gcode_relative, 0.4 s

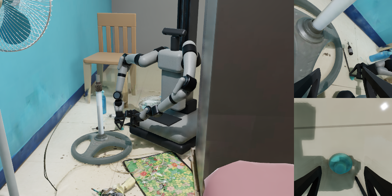R 137 -387 24, -4 9 -100, 83 56 1, 62. L 326 -136 219, 23 -90 -37, -53 -43 73, 61. Camera 1560 1132 1021, -71 -62 -34, -66 75 0

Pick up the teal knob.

T1 G91 G1 X-0.3 Y0.4 Z-6.5 A0.0 B0.0 C0.0 S61.7
T2 G91 G1 X0.0 Y0.0 Z0.0 A0.0 B0.0 C0.0 S61.8
